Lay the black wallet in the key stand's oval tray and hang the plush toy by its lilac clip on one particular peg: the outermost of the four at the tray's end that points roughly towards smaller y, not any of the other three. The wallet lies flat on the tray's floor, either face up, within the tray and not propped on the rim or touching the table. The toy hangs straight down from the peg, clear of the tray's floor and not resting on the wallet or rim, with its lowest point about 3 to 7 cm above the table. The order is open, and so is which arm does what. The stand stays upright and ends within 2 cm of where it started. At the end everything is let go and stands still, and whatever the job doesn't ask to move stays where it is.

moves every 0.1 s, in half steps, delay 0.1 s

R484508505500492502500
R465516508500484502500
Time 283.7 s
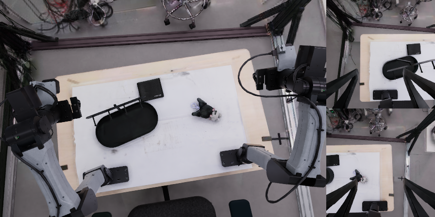C579 R592679318495587549599497516098 L414683289495587549599498515098

R443528512500472504500
R431532515500466506500
R423534519501462508500
R416534520503460510500
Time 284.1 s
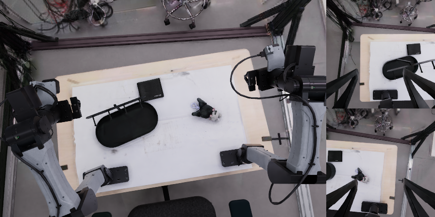C579 R584684320488588546596499528098 L414683289494587549599498515098

R430530519501466508500
R429530519501464510500
R425532519503462510500
R427532515503464508500
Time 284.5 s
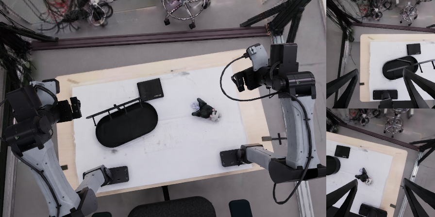C579 R573689323477587543590501544098 L414683289494587549599498515098

R423534515503464510500
R421534517503462510500
R425532513503464510500
R421536513501462510500
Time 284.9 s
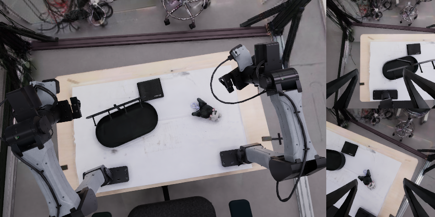C579 R562695325467586539580504560098 L414683289494587549599498515098

R419536510503462510500
R423534509503464510500
R419538506503462510500
R417540506503462510500
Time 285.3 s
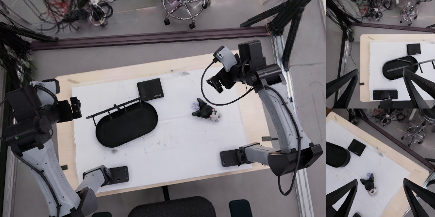C579 R550701327458585533568506573098 L414683289494587549599498515098

R421538507503462510500
R419542504503462512500
R420540502503462512500
R420538500503462512500
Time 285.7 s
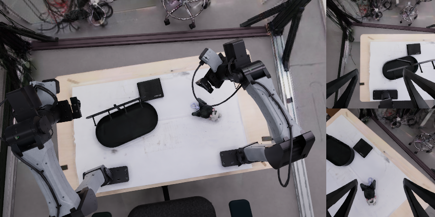C579 R538708329450583526555507583098 L414683289494587549599498515098

R418540498503462512500
R418542496505460512500
R420542494505462512500
R418544492503462514500
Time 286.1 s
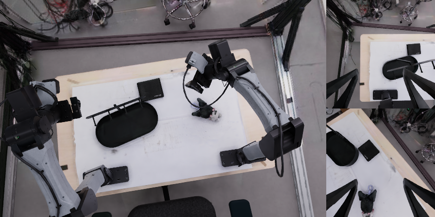C579 R526715330444581518539507592098 L414683289494587549599498515098

R418548492503462514500
R420546492503462514500
R418544490505462514500
R416538492507462517500
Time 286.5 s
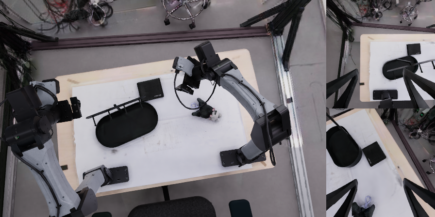C579 R514724329439578508522507597098 L414683289494587549599498515098

R416530494509462517500
R414528496509462519500
R414530494509462519500
R418530490509464519500
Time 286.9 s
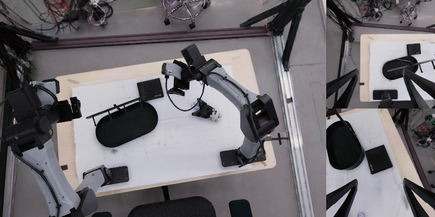C579 R503733329435576499505505600098 L414683289494587549599498515098

R438520492505472516500
R449512490505476514500
R454508493505478514500
R454508493503478512500
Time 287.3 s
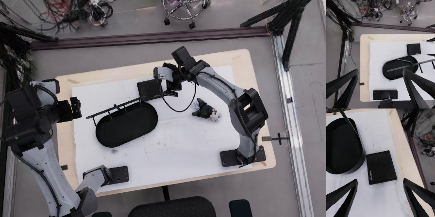C579 R494738328432573493492502600098 L414683289494587549599498515098

R457512489501480512500
R465510490499484510500
R471508488499486510500
R473504490499486508500
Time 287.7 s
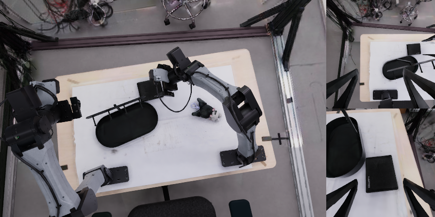C579 R489741327430571490485499599098 L414683289494587549599498515098

R472504492499486508500
R473506490497488508500
R477506488497488508500
R483504489496490506500
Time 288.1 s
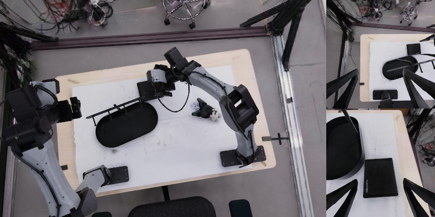C579 R486742327429570488481498598098 L414683289494587549599498515098

R485500491496492506500
R488496493496494506500
R491496491496494504500
R491498489496494504500
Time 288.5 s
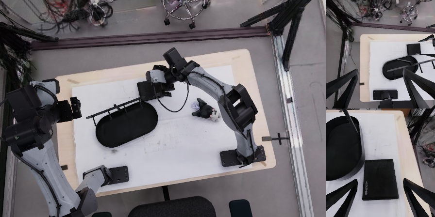C579 R485743327429569488480497598098 L414683289494587549599498515098

R491498491496494504500
R493500489496496504500
R497502492496496502500
R498502494
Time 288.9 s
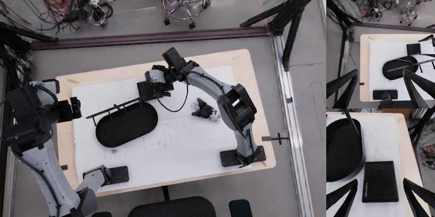C579 R484742326428568486478497598098 L414683289494587549599498515098

R500504496
hold
hold
hold
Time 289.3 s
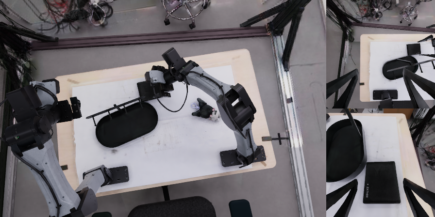C579 R484743326428567484477499597098 L414683289494587549599498515098

hold
R498514500
R496528502
R494540502
R494544502
R496540500500500500500
R500528500
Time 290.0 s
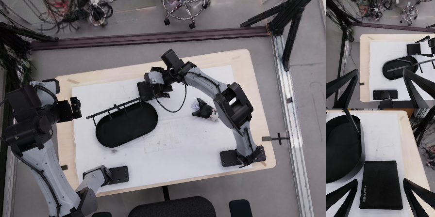C579 R483747326428567484477499597098 L414683289494587549599498515098

R502528498
R502528496
R502530496
R502534494
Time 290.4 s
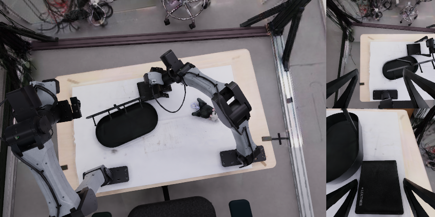C579 R482749326428567484476498597098 L414683289494587549599498515098

R502534494498498498500
R504528494
R504524496
R504514498
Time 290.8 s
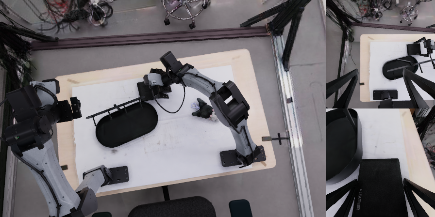C579 R482752326428567483476499597098 L414683289494587549599498515098

R502508498
R502508498
R502508500
R502508498
R504508498
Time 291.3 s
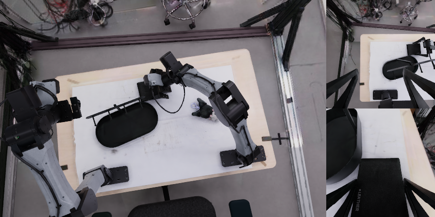C579 R482753326428567483475498597098 L414683289494587549599498515098

R504508496
R504506498
R502504500
hold
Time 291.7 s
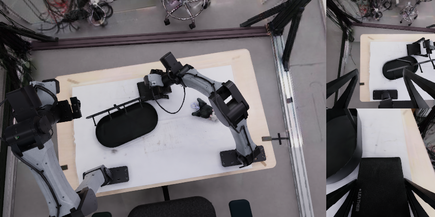C579 R482754326428567483475499597098 L414683289494587549599498515098

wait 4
R502500500500502500467
R502500500500502500467
R502500500500502500478
R502500500500502498478
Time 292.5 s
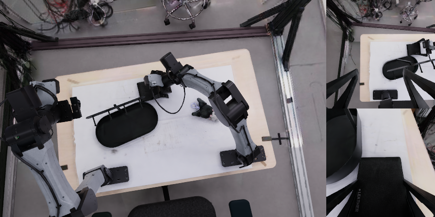C579 R482754326428567483475498597088 L414683289494587549599498515098

R502500500500502498478
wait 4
R502480500
R502462498
R506436506500506498490
R509410515500512500490
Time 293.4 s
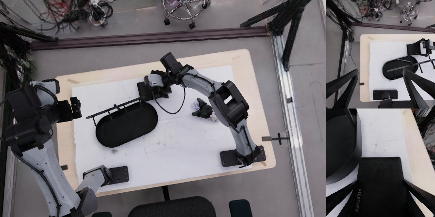C579 R482754326429568483476499597088 L414683289494587549599498515098

R516382507502526502490
R518358499506538506490
R524354474505548508490
R521360461507552511490
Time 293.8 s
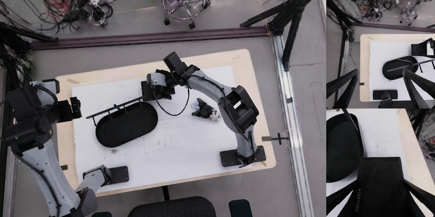C579 R488743323431572490489503599088 L414683289494587549599498515098

R508386448507552511490
R499404450507550511490
R494422468507544513490
R484434469509546513490
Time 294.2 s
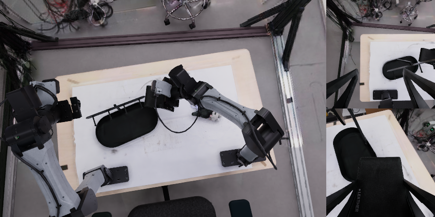C579 R493731310432573506512502599088 L414683289494587549599498515098

R477442462511548513490
R471444460511544513490
R463442459511544515490
R458442465513546517490
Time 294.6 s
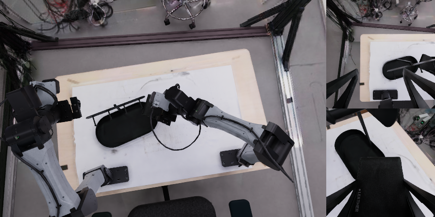C579 R492729298436575519529500596088 L414683289494587549599498515098

R458446467513546517490
R450452462513546517490
R444452466513548519490
R440454470513550519490
